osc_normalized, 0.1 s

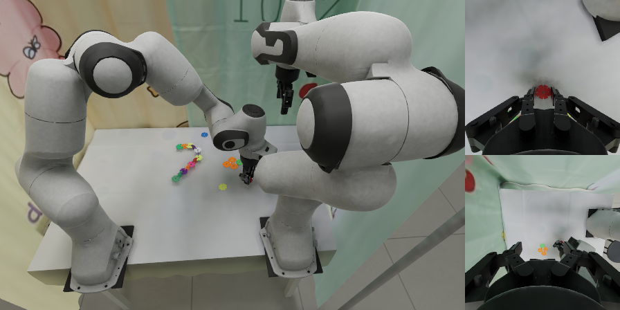R 328 -315 308, 0 1 -100, -100 3 0, 85. L 221 -201 42, 0 0 -100, -85 52 0, 30. Camera -404 -96 863, 67 -4 -74, -7 -100 0

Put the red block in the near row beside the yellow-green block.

[0.000, 0.000, 0.000, 0.000, 0.000, 0.000, -1.00, -0.009, -0.003, -0.016, 0.001, 0.001, 0.028, 0.59]
